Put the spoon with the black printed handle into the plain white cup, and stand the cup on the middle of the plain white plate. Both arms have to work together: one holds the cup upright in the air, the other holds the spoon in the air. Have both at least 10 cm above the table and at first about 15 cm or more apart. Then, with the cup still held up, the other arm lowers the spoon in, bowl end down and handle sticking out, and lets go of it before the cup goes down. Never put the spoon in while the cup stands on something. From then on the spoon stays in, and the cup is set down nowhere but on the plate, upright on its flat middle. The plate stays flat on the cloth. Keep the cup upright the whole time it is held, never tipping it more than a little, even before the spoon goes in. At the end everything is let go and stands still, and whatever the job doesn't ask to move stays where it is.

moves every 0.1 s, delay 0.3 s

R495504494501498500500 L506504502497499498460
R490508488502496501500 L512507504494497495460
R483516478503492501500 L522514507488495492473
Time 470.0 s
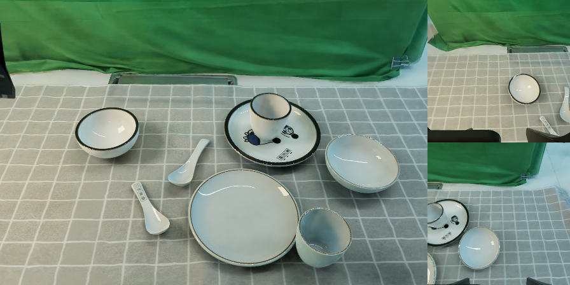C547 R582574334499569573600498503074 L432569335498565576600500502074

R477525470502489501500 L529523506482493490495
R479524476501490501500 L524525501482493491512
R478524477502490501500 L523529497481491492500
R477524478503489502500 L523528494480489493500
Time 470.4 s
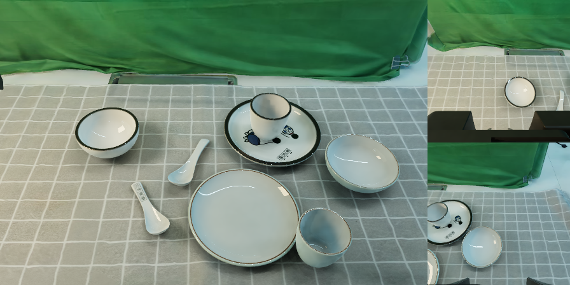C547 R580574330497565576600498506074 L435568338500566575600496504030

R479524479502490501500 L522524496483490494500
R478526476502489501500 L526528496481490494500
R476527477503489501500 L526531494480488495500
R479527478502490501500 L523528494481489496500
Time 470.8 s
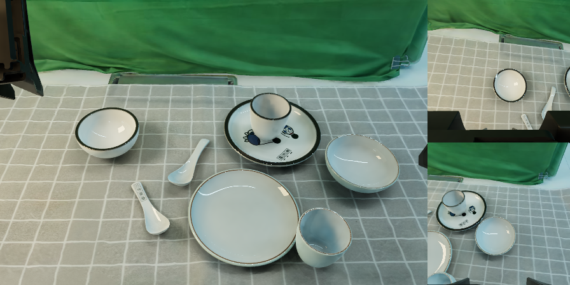C547 R574580322488563577599499516074 L443573341502576565599488511034

R479529477502490501500 L526531493481488497500
R478529478503490502500 L527533491480487498500
R480528480502491502500 L524530492482488499500
R481530480501492501500 L525534491481488500500
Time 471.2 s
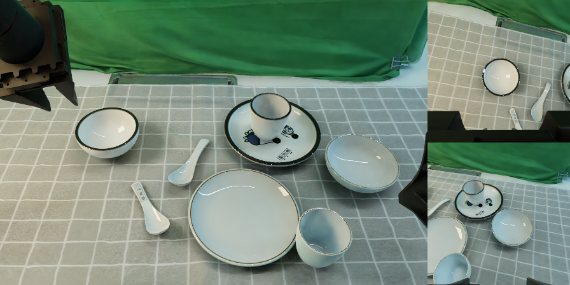C547 R567587314479559578596499527074 L452580342501585553597485521034

R481531482502492502500 L524537489480487502500
R483531483502493501500 L522535490482488502500
R486533484501494501500 L522539488482488503500
R488531489502496501500 L518539486483489503500
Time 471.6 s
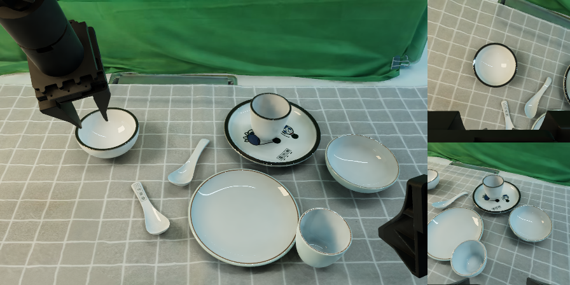C547 R559594307466554577591499541074 L461588342498592538593487534034

R489530491502496501500 L516536488485490504500
R492528493501497501500 L514532489487492503500
R496519497 L508522491491494503500
R497516499500500500500 L505519492492495502500
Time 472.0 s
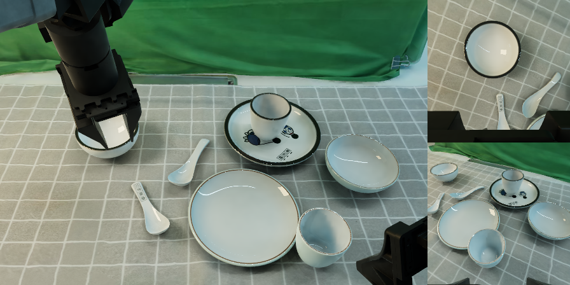C547 R554603301458552575587499549074 L468599341494597524590494544034

R497516500500499500500 L503518493493496502500
R498519499 L503521493493497502500
R499521498499499499500 L503522492493498502500
R499519498499498499500 L503521492493499501500
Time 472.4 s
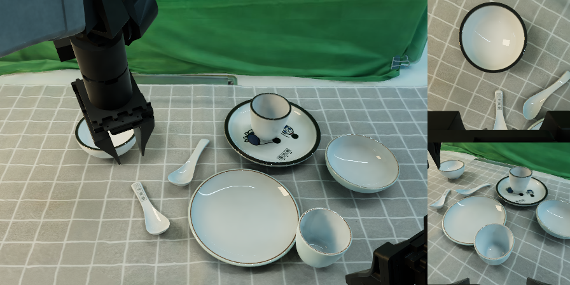C547 R552605301455549575586499552074 L471603340493598519587497549034

R499518498 L503522491493499501500
R498517498500497499500 L504524491493499501500
R498518497 L504525490492499501500
R499516497 L503523490493500501500
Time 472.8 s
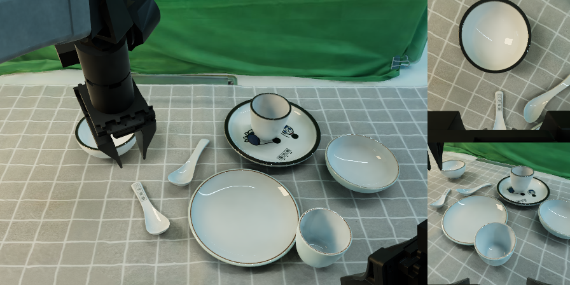C547 R552608301455548575586499552074 L471605340492598517587498550034

R500514496 L503520490493500501500
R499511497 L503517490494500501500
R500512496498498499500 L503515491494500501500
R500513495497498499500 L503516491494500501500
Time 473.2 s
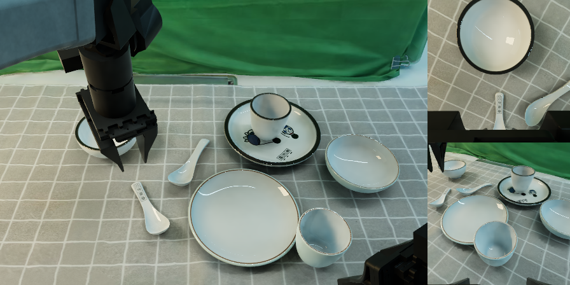C547 R551610302454547576585499552074 L471607340492598516586499551034

R500513495497498498500 L503515491494501501500
R501512495497499498500 L502514491494501501500
R501508497 L501509493496500500500
R501505498 L500503496
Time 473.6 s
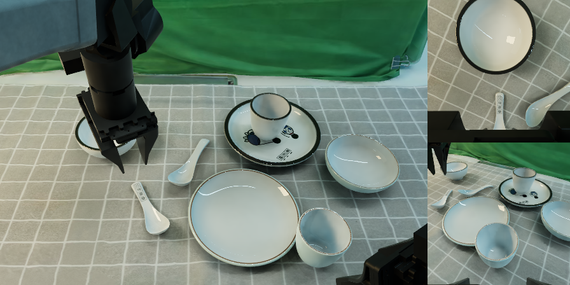C547 R551610302453546575585499553074 L471609340491599515586500551034

R500502499 L499499498
L500498500
L499498500
L499498500
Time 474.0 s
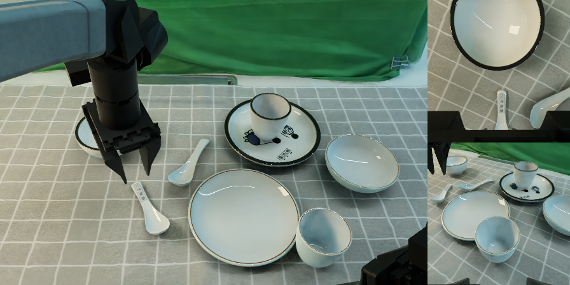C547 R551612301453548574584499554074 L472612338491599510586502551034

L499498500
L499498500
L499498500
L499498500
L499498500
L499498500
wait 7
R495494510505500503500 L501503502498501498500
R490489519510500506500 L501507504496501496500
R487491524511500507500 L501515508495501495500
R486495525511500507500 L500523513494501495500
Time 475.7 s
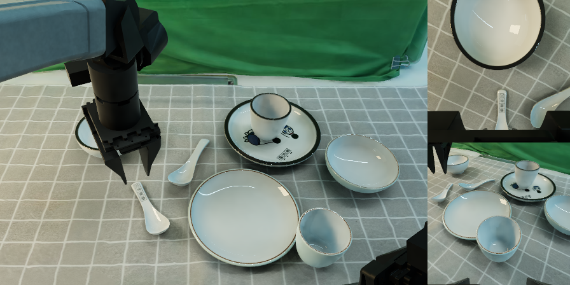C547 R551612301453548574584499554074 L472612337491599510586503551034

R486497524510500507500 L500532514494501497500
R486495523511500507500 L501535513495501498500
R486493523512500507500 L503531510498502498500
R486490523512500508500 L503526509
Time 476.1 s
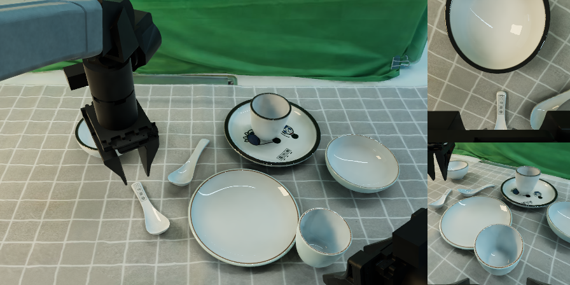C547 R547615306452544576584499554074 L471616339495600504586502552034

R487490523511500507500 L502522507
R489492521510500507500 L501523504499501500500
R491490516509500506500 L500519503
R493492512508500505500 L500518502
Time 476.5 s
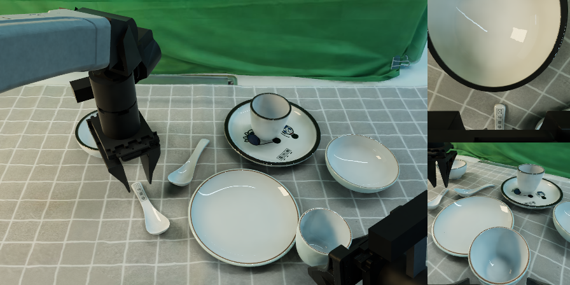C547 R544619311451542577584499554074 L472622340497600503586501551034

R494493510507500504500 L499518501
R496498508504500503500 L499518500
R498499506503500502500 L499517500
R499499505502500502500 L499515501
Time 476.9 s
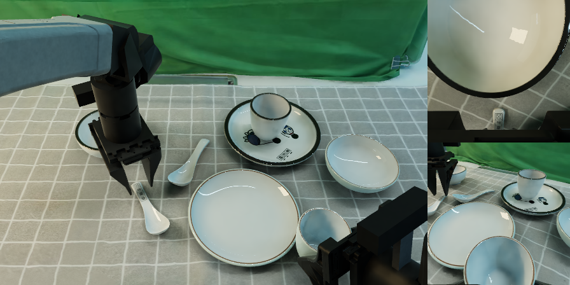C547 R542620314450537578584499554074 L472623340497600503586501551034

R499500503502500501500 L500513502
R500503502500500500500 L500513501
R500502501 L500512501
L499512501
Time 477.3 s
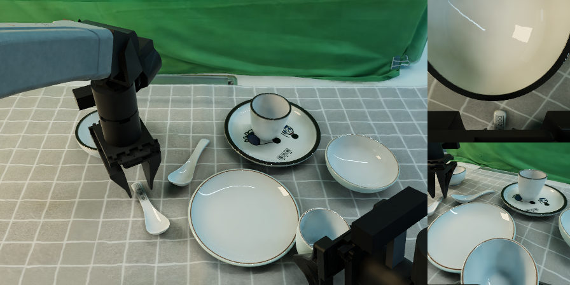C547 R541621315450537578584499554074 L472625340497600503586501551034

R500498502 L499512501
R500497503 L499509500
R500497502 L499504500
R499498501
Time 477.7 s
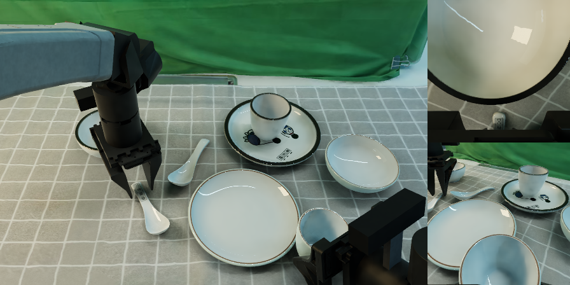C547 R541623315450538578584499554074 L472627340497600502586502551034

hold
hold
hold
hold
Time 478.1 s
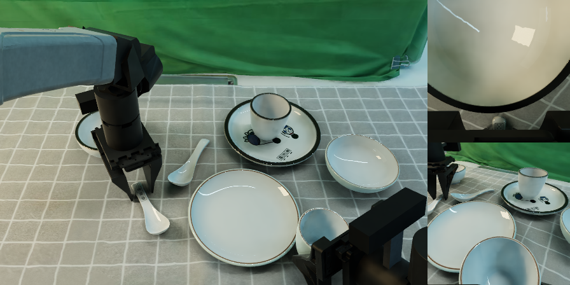C547 R541622316450537578584499554074 L472627340497600502586502551034

R501502499
R501502499
R501501499
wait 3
R501501500500500500478 L500501500499500500467
R501501500500500500478 L500501500499500500467
R501500500500500500484 L499500499499500501480
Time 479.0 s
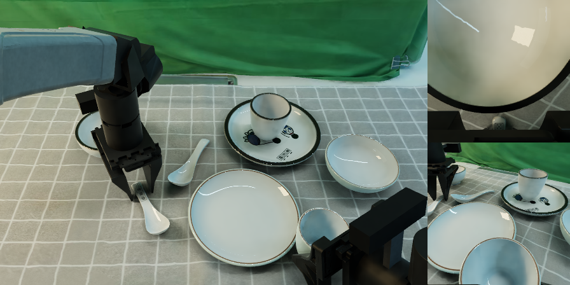C547 R541622316450537579584499554074 L472627340497600502586502551034

R501500500500500500485 L498500498499500502486
R501500500500500500485 L498500498499500502486
L498500498499500502486
R500498500 L500491500500500500490
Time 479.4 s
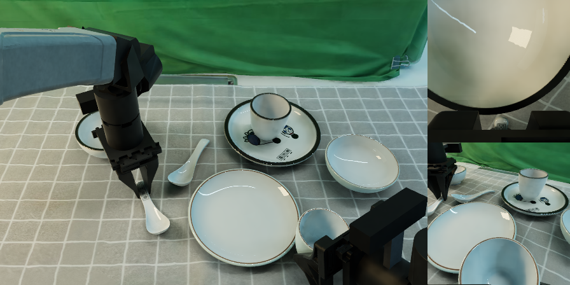C547 R541622316450536578584499554068 L472628340498600502586500551015

R500495500 L501482503502500499490
R500491500 L505471509507500494490
R499487501 L511460518512500488490
R498483502 L516451526518500482490
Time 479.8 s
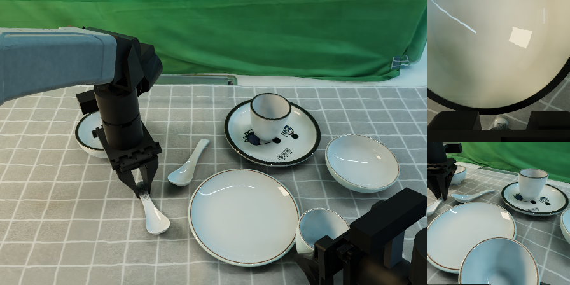C547 R541622315450537578584499554068 L472627340498600501586501551015

R497480504500499500490 L521441533523501477490
R495477506 L524436536527502474490
R493475507 L525438534527503474490
R493476506501498500490 L524442529526505474490
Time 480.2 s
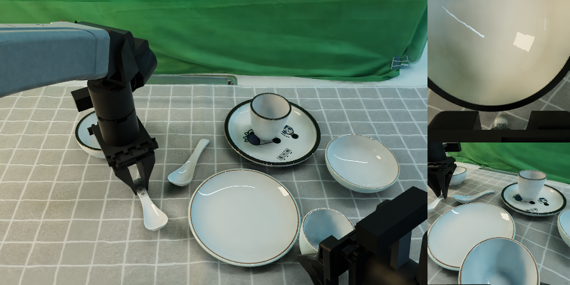C547 R542619314450538578584499554068 L472622343504600506585493552015

R493478505 L523444528525506474490
R492477505 L521442526526507475490
R490475506 L520437525528507475490
R489473507501497501490 L519433523530508476490
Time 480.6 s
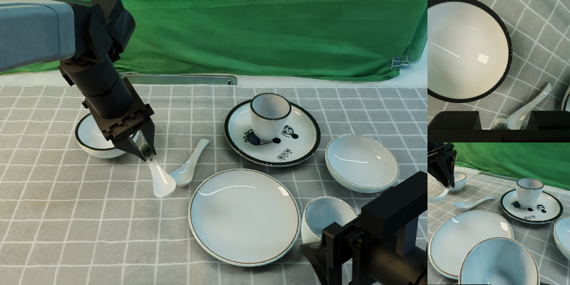C547 R542614315450537578584499554068 L476611351524594525581466547015

R489472507 L519429521531509476490
R488473507501497501490 L517427519531510477490
R487473506502497501490 L515427516532511478490
R486472506502497501490 L513426511532511479490
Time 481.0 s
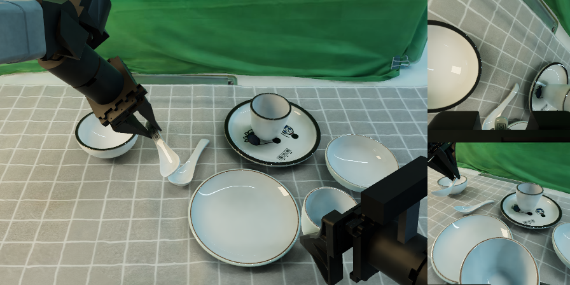C547 R541610317450538578584499554068 L478603356539583539575446538015

R485472506502497501490 L511426506532512480490
R485471507503497501490 L510424502533513481490
R485470508503498502490 L509423499534513482490
R485472508503498502490 L507424494534514483490
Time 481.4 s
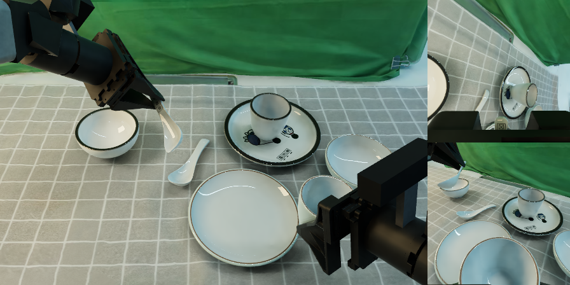C547 R538605318449540576583499556068 L480590362556563554565426518015

R486474507502498501490 L506424490534514484490
R488477507 L505427485533514486490
R490479506 L505432483530514487490
R491482505 L505438482527513489490
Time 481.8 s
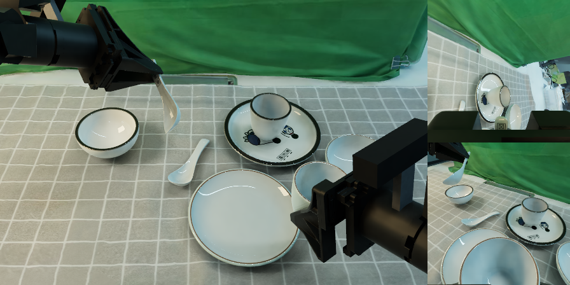C547 R536600319448538576582499557068 L480579363567543561556417497015

R492483504 L504444481524512491490
R493484504 L503451480521510492490
R493483505 L503455479519509493490
R493482505503500502490 L503458480517508494490
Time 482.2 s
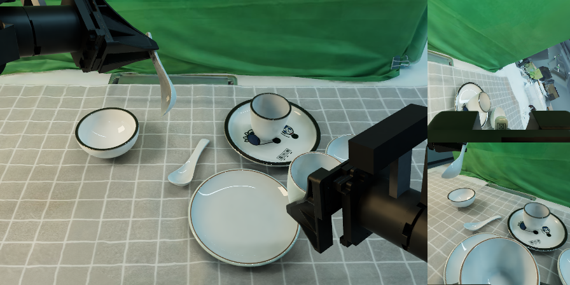C547 R534597320447539575582499558068 L480569362575523562546415475015

R493482505503500502490 L503460481516507495490
R493482505503500502490 L502461481515507495490
R493481505503500502490 L502462480515507495490
R493480506503500502490 L501464480514507495490
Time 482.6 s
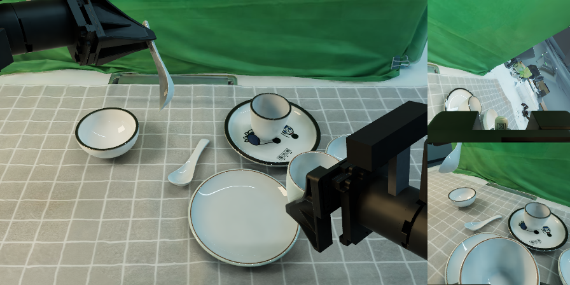C547 R534596320447540575581499558068 L480564361579513560541416464015

R493481505503500502490 L502467481512506496490
R494482505503500502490 L502469483511505497490
R494484505503500502490 L503471483510505497490
R494484504503500502490 L502472484509504498490
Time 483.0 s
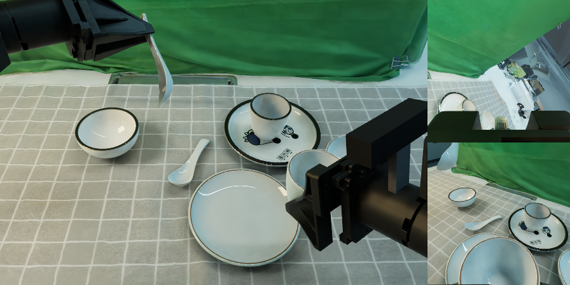C547 R534596320447540575581499558068 L480561360581507558537417458015

R494484505503500502490 L502474484508504498490
R494485505503500502490 L502475484508504498490
R497491503 L502476486507503499490
R499498501 L501483491505502499490
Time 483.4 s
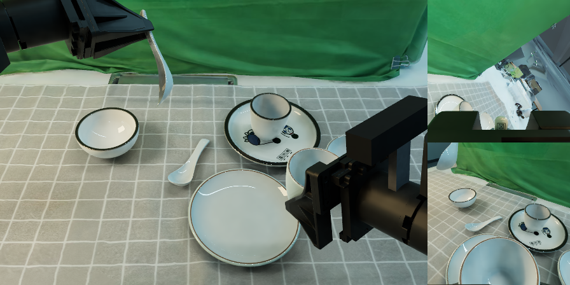C547 R533594320447540575581499558068 L480560359582505557536418456015

L500493496
hold
L500505502
L500506502
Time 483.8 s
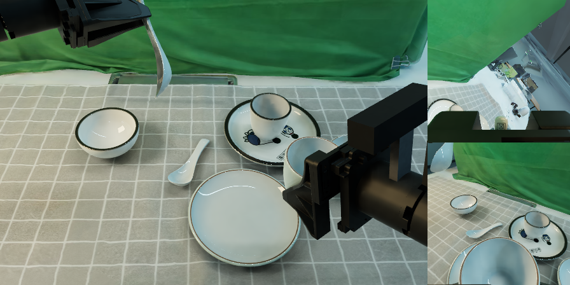C547 R532591321446537576581499558068 L481552355583499555533421448015

L500505502
L500505502
L500505502
L500505502
L500505502
L500505502
L500505502
L500504502
L500504501
L500502501
hold
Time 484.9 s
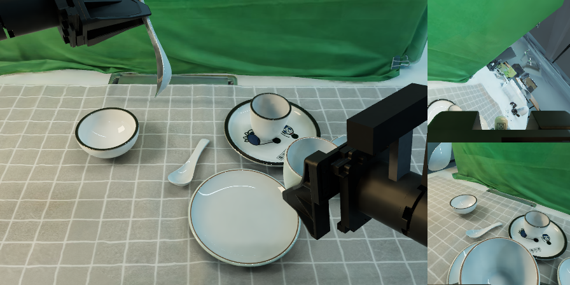C547 R532591321446537576581499558068 L481552355584499555533421449015

hold
hold
R495501503500499500490 L508495497505502501490
R490501506 L516492494509504501490
